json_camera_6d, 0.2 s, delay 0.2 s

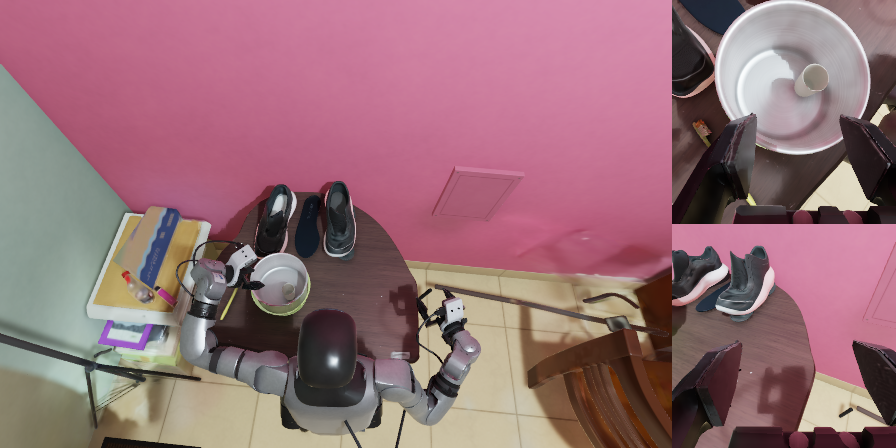R 276 208 1055, -34 -65 68, 94 -26 22, 80. L -229 154 1053, 56 20 80, 58 60 -55, 59. Camera 1205, 2 -49 -87
{"right": {"position": [0.276, 0.208, 1.055], "rotation": [-0.031, -0.711, -0.703, 0.939, -0.262, 0.223], "gripper": 0.080}, "left": {"position": [-0.229, 0.154, 1.053], "rotation": [0.592, -0.776, -0.216, 0.580, 0.597, -0.555], "gripper": 0.059}}

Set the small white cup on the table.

{"right": {"position": [0.276, 0.208, 1.055], "rotation": [-0.031, -0.711, -0.703, 0.939, -0.262, 0.223], "gripper": 0.080}, "left": {"position": [-0.202, 0.154, 1.052], "rotation": [0.692, -0.690, -0.213, 0.506, 0.674, -0.539], "gripper": 0.059}}
